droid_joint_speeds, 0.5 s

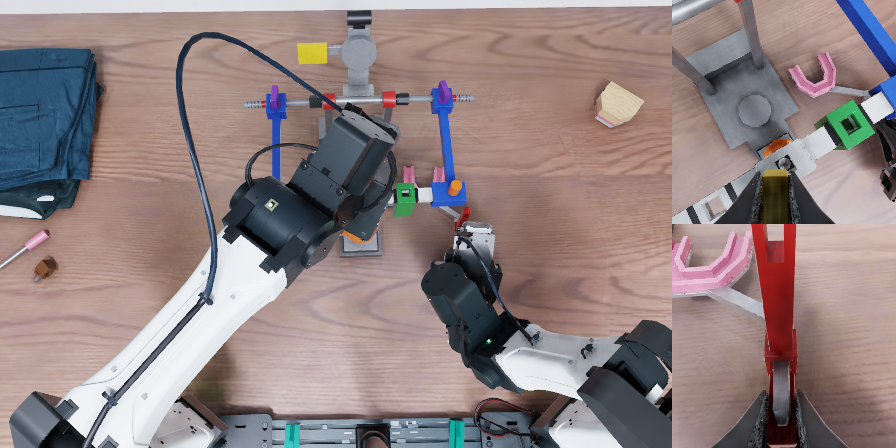R joints 42 87 14 29 39 29, 283 -139 37, 84 -9 -54, -9 -100 3, 12. L joints -40 83 79 -49 -6 -8, 306 25 240, 53 -29 -80, -49 -87 -1, 11. Camera 22 55 891, 33 0 -94, -1 -100 0

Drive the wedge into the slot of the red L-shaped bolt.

[0.04, 0.08, -0.08, 0.29, -0.27, -0.32, 1.00, 0.01, -0.01, -0.01, 0.00, 0.01, -0.01, 1.00]
